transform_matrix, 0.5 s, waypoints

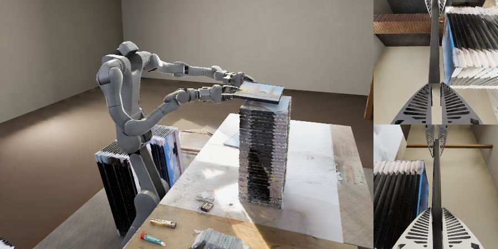R 617 160 623, 86 51 1, -1 0 100, 22. L 660 405 622, 81 -59 0, 1 0 -100, 21. Camera 967 -1663 1095, -32 88 -34, 94 35 0
right matrix: -0.510 -0.012 0.860 0.617 0.860 0.003 0.510 0.160 -0.008 1.000 0.009 0.623; gripper: 0.022
left matrix: -0.587 0.006 0.809 0.660 -0.809 0.000 -0.587 0.405 -0.004 -1.000 0.005 0.622; gripper: 0.021

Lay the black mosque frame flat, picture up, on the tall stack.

right matrix: -0.517 -0.008 0.856 0.615 0.856 -0.002 0.517 0.162 -0.002 1.000 0.008 0.619; gripper: 0.012
left matrix: -0.586 0.005 0.810 0.661 -0.810 0.002 -0.586 0.405 -0.005 -1.000 0.003 0.619; gripper: 0.016
